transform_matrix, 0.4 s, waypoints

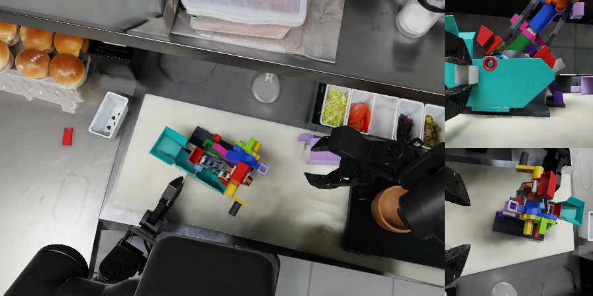R 365 -170 282, 5 52 -85, 100 -8 1, 55. L 281 145 78, 95 -30 1, 1 0 -100, 26. Camera 153 -9 1110, 23 6 -97, 23 -97 0
right matrix: 0.061 0.997 0.052 0.365 0.851 -0.079 0.519 -0.170 0.521 0.013 -0.853 0.282; gripper: 0.055
left matrix: -0.297 0.007 0.955 0.281 -0.955 -0.004 -0.296 0.145 0.002 -1.000 0.008 0.078; gripper: 0.026

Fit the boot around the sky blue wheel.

right matrix: 0.061 0.997 0.052 0.365 0.852 -0.079 0.518 -0.170 0.520 0.013 -0.854 0.282; gripper: 0.056
left matrix: -0.299 0.008 0.954 0.285 -0.954 -0.001 -0.299 0.143 -0.002 -1.000 0.008 0.078; gripper: 0.012
